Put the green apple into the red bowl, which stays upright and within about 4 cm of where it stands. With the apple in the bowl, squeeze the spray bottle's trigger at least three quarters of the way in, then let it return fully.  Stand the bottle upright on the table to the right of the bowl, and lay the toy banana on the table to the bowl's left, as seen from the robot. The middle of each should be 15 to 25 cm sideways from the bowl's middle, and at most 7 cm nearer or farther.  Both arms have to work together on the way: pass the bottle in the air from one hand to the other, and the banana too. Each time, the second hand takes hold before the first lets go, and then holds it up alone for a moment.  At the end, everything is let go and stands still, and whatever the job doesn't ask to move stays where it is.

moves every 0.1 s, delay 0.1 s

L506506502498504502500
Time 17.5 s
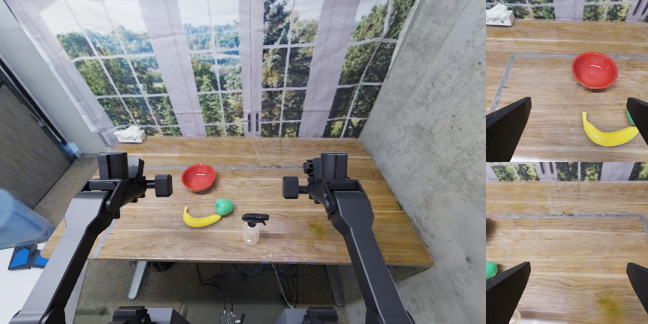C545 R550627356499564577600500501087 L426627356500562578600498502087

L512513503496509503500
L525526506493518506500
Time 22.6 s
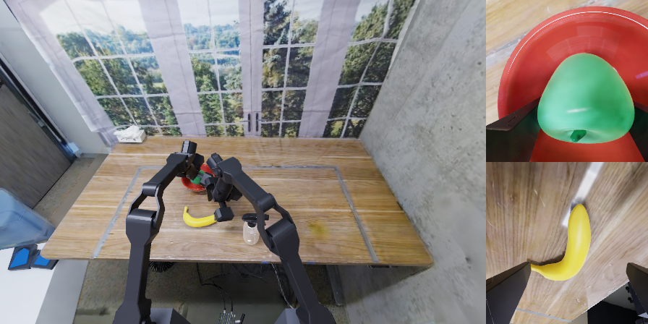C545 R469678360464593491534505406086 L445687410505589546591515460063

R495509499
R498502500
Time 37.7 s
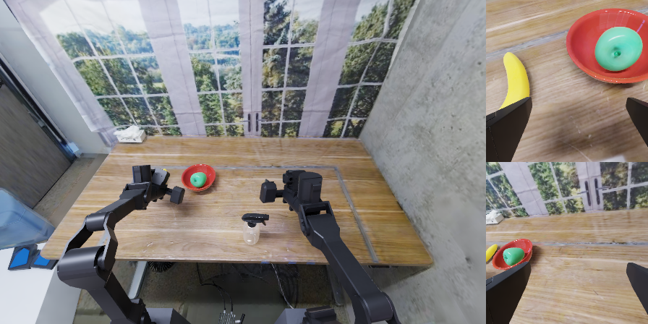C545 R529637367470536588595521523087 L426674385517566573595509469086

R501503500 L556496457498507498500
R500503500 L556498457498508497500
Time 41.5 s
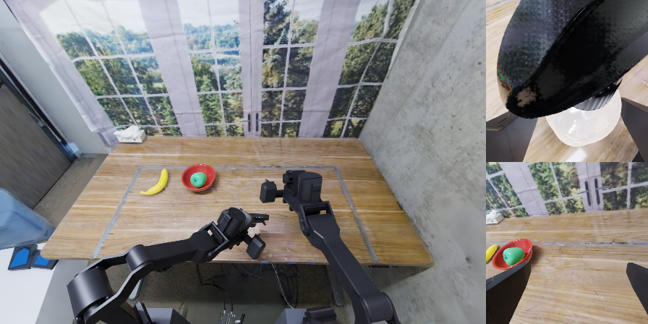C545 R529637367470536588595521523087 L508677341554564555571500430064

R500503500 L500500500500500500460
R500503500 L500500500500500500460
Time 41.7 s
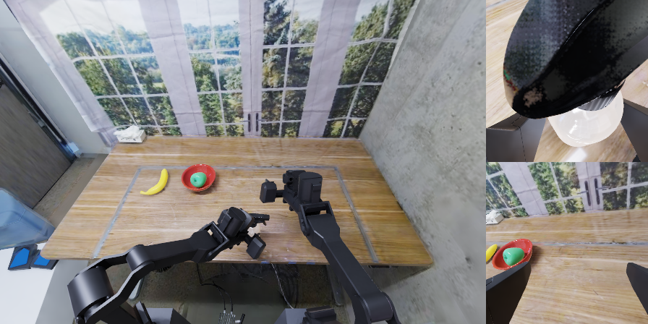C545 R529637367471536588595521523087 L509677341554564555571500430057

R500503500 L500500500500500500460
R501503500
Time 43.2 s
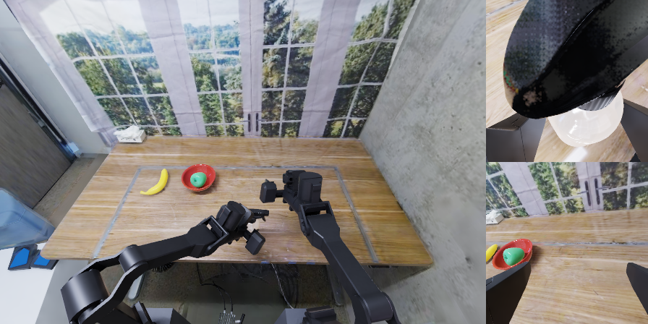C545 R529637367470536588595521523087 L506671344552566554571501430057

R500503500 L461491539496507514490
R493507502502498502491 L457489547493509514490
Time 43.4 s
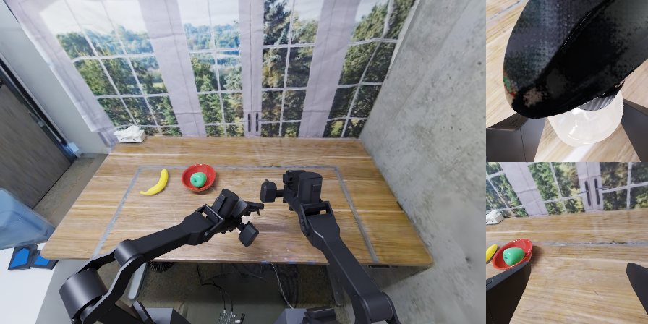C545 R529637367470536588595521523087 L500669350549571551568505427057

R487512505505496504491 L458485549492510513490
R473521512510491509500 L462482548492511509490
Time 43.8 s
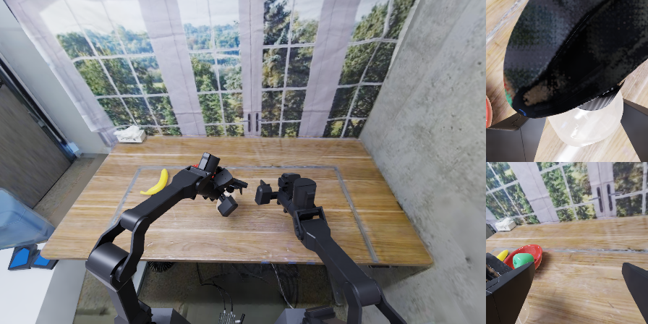C545 R522642370460524589590527533079 L483663370543583535556506418057

R450534518517482516500 L474489533494509501490
R457527518513485512500 L483493523496506500490
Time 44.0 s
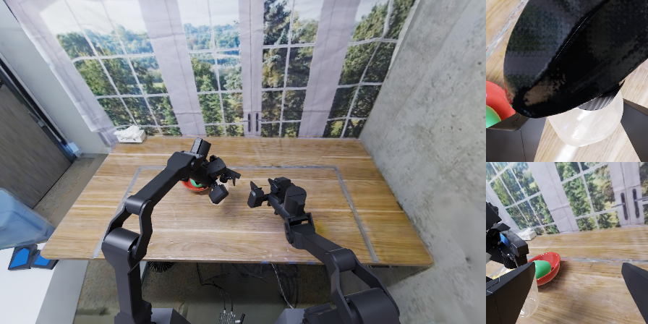C545 R512648374449508585582532547078 L477661378543586528550503414057

R465519518509488508500 L488495516497504500490
R477509517505494504500 L495498507
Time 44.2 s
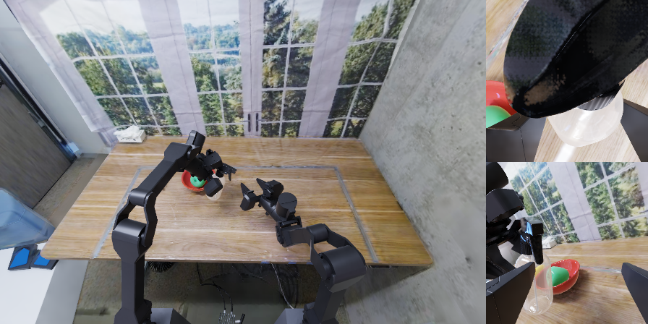C545 R504653378440495580574534558078 L474660383545586524547501412057

R485504514502498501500 L499498502
R493503508 L500500500
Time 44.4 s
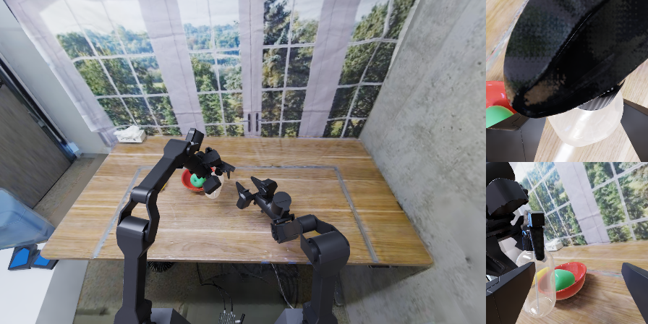C545 R500654381437491577571534562078 L473659384545587523546500411057

R499503503
R501503500
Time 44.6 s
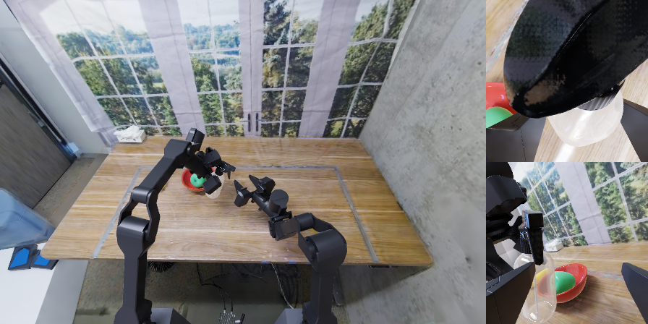C545 R498654383437492577571534562078 L473659384545586523546500411057

R500503500
R500504500
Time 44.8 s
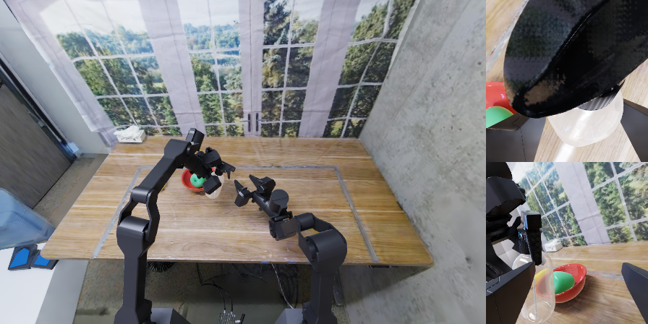C545 R499654383437492577571534562078 L473659384545587523546500411057

R500503500
R500503500
R500503500
R500504499
R501503500
R501503500
R500503500
R500504500
R500503500
R500503500
R500503500
R497504505500499499500
R493504510
R488502511500498500500
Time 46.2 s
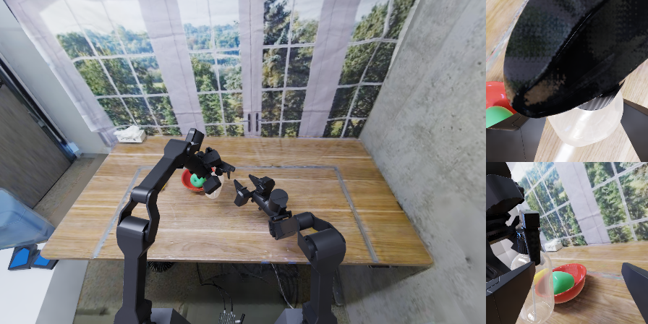C545 R498654384437492577571534562078 L473659384545587523546500411057

R484499510
R484497508
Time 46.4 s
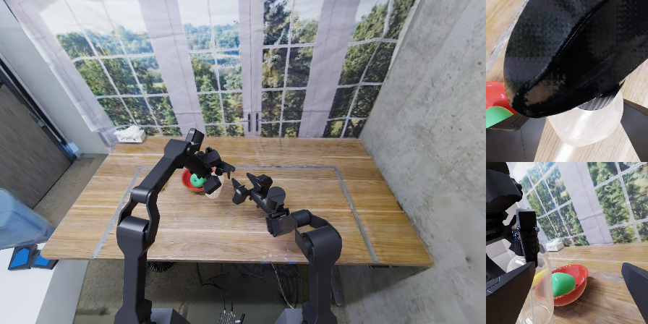C545 R495654386435491576570534563078 L473659384545586523546500411057

R485498507
R489499505
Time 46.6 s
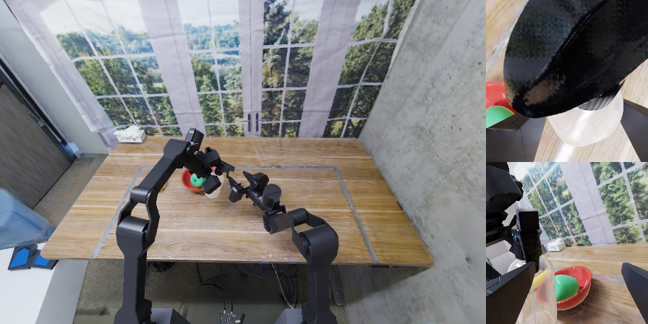C545 R492654388435492575569534564078 L473659384545586523546500411057

R493500504
R496500502 L502501498
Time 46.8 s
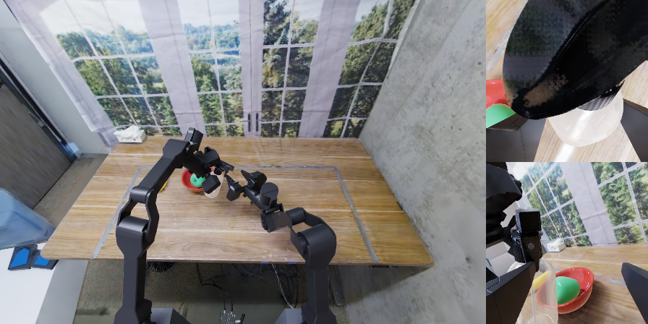C545 R490654389435492576570534563078 L472659385544587524547501412057

R498499500 L503500498
L504501498
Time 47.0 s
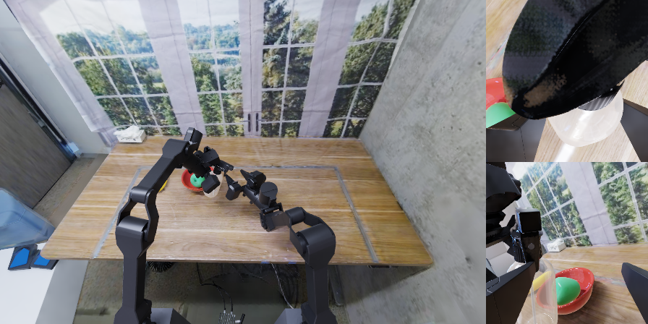C545 R490653389435492576570534563078 L471659385543587525548501412057

L504500498
L504500498
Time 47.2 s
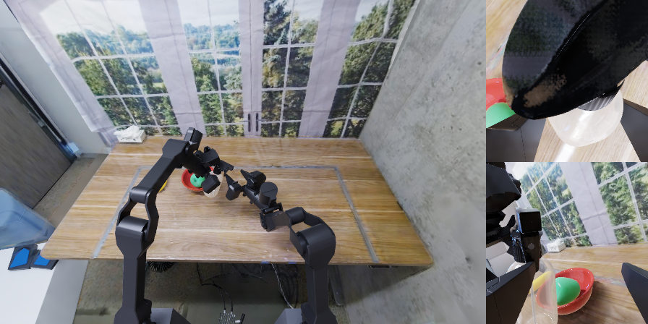C545 R490653389435492576570534563078 L471659385543587525548501412057

L503501498
L503501498
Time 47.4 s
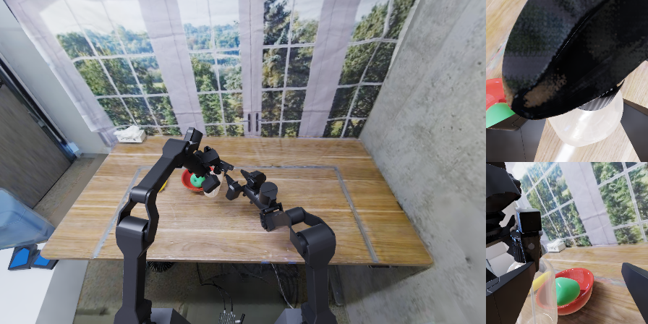C545 R490653389435492576570534563078 L471659385543587525548501412057

L503501497
L504501497
L504501498
L504501498
L504500498
L503501498
L504500498
L504500498
L503501498
R506503496 L503501498
R513505493 L503501498
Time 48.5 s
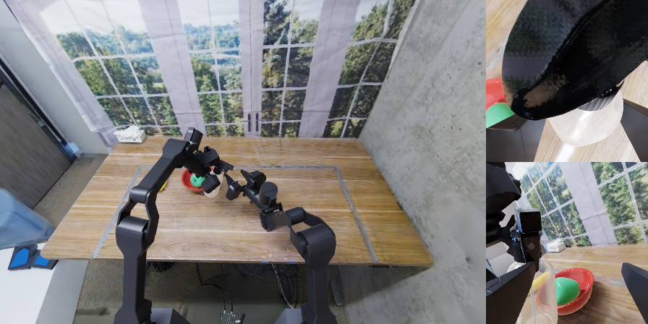C545 R490653389435492576570534563078 L472659385544587524547501412057

R517507491 L503501498
R518508490
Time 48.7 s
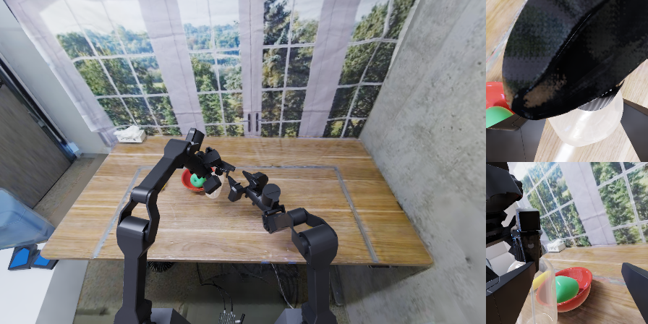C545 R493654387435491576570534563078 L473659384545586523546500411057

R507516484
R496523478500500498500
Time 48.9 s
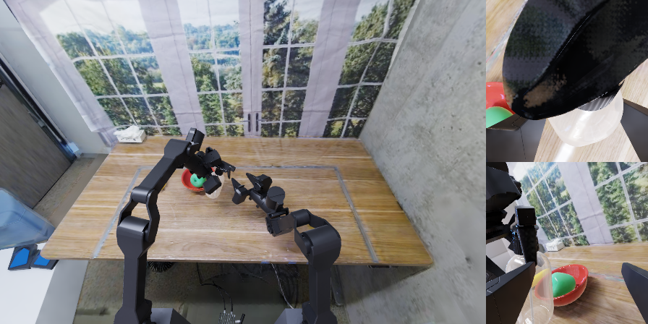C545 R496655385435491576570534563078 L473659384545586523546500411057

R478529472500497497500
R468533470499495496500
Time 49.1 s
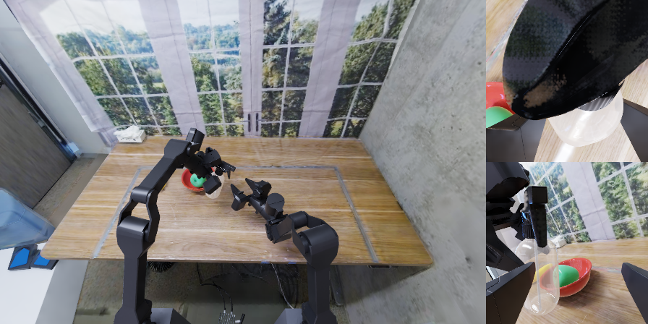C545 R494660380434492575569533564078 L473659384545586523546500411057

R459527483499494498500
R457518498499495500500
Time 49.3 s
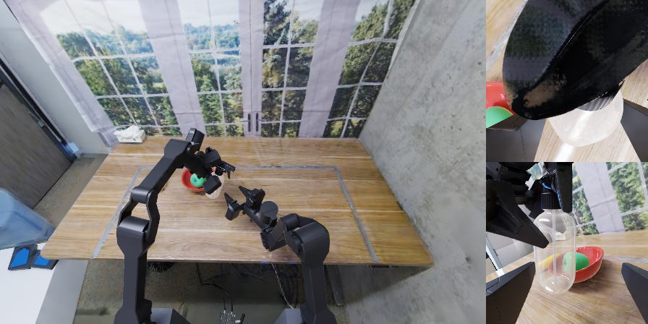C545 R486665375431494572567532567078 L473659384545586523546500411057

R462507513500497501500
R467502520500499502500
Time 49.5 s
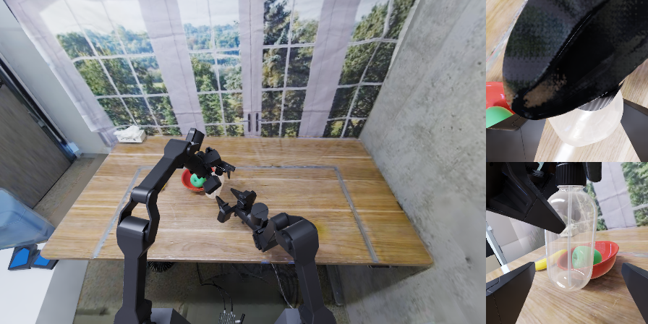C545 R478668376429493570565532569078 L473659384545586523546500411057

R478500519
R485501514
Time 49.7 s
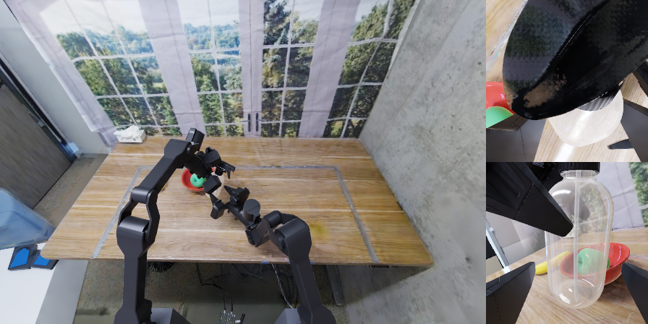C545 R472668380429492570564532570078 L473659384545586523546500411057

R491501509
R494501506
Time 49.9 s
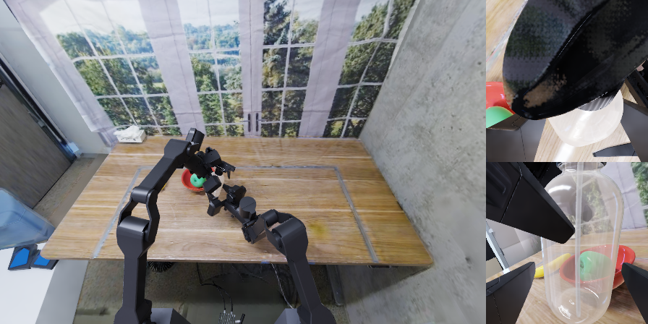C545 R469668382429492570564533569078 L473659384545586523546500411057

R497502503500500500460
R499502501500500500460
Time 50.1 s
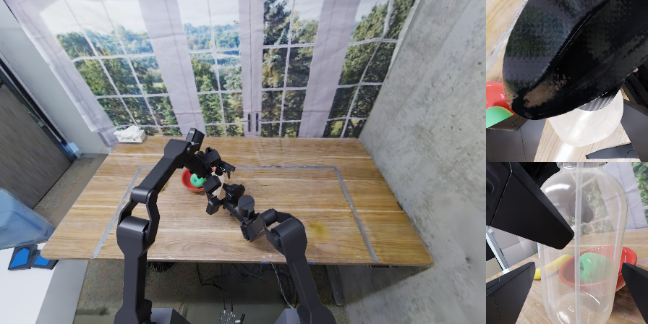C545 R468668383429492570564533570071 L473659384545586523546500411057

R501502500500500499460
R501502500499500499460
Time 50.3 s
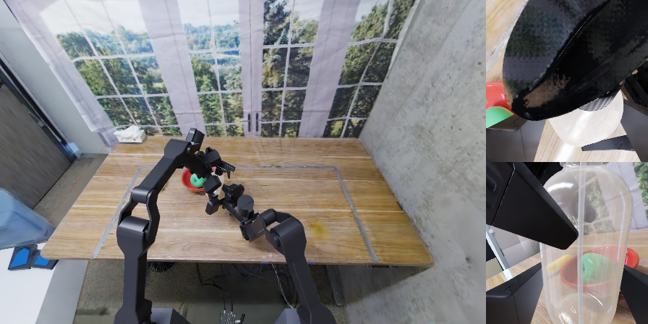C545 R468668383428491569564533570058 L473659384545586523546500411057

R501503500499501499460
R500502500500501500460
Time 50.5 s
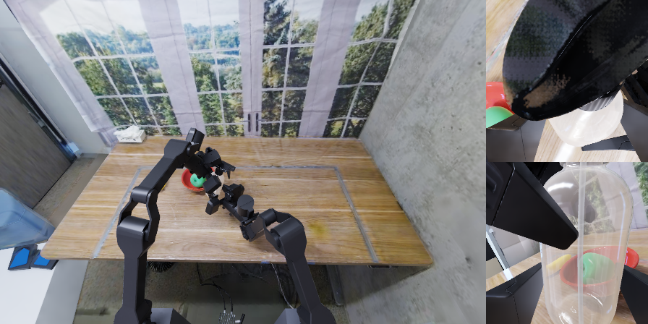C545 R468668383428492569564533570058 L473659384545586523546500411057

R501503500
R501502500
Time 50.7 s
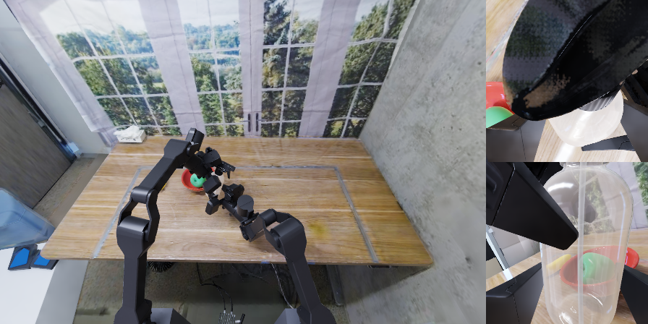C545 R468668383429492569564533570058 L473659384545586523546500411057

R501503500
R501502500
